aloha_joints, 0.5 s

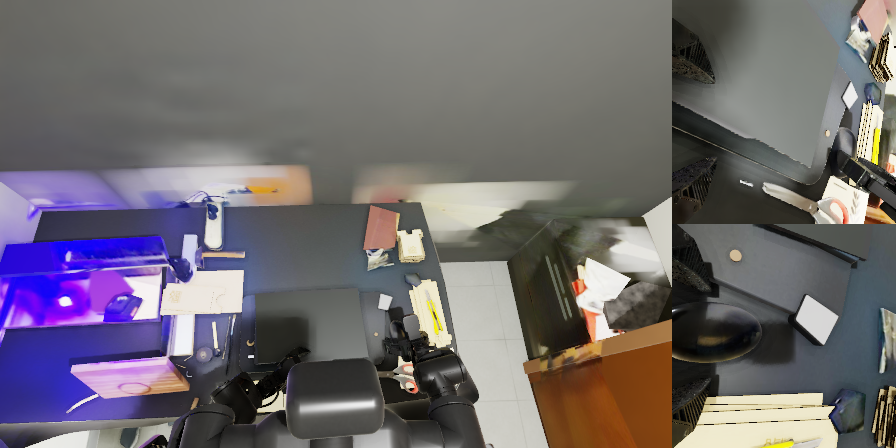R joints 21 -18 6 -111 -14 55 1, 310 -244 12, 46 10 -88, 22 -98 0, 86. L joints 16 42 -41 -107 8 15 -9, 228 52 35, 38 -63 -68, -85 -52 0, 75. Camera 57 -10 1467, 43 -1 -90, -3 -100 0
[0.285, 0.738, -0.723, -1.863, 0.133, 0.264, -0.156, 0.80, 0.364, -0.321, 0.112, -1.941, -0.237, 0.955, 0.016, 0.91]

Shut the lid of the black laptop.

[0.308, 0.778, -0.703, -1.945, 0.154, 0.316, -0.145, 0.79, 0.364, -0.323, 0.114, -1.941, -0.241, 0.954, 0.013, 0.48]
